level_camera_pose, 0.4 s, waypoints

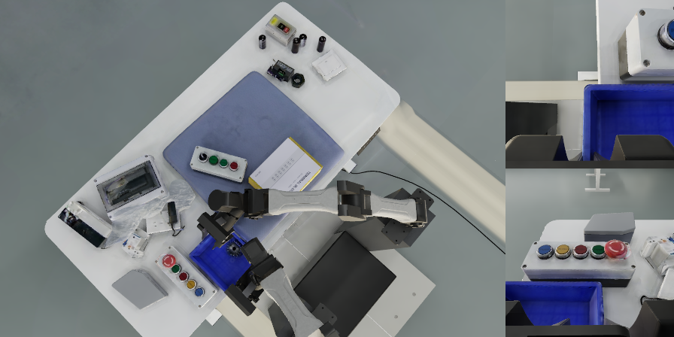R -132 1208 68, -60 45 -66, -74 0 68, 40. L -2 1255 -44, -39 87 -31, -71 -7 70, 10. Camera 1292, 0 97 24, 100 0 0
R467802267440545434426500568040 L500814239461587469429493570010

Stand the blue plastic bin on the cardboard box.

R467802268439545435427500568040 L502814237465587465429500570000
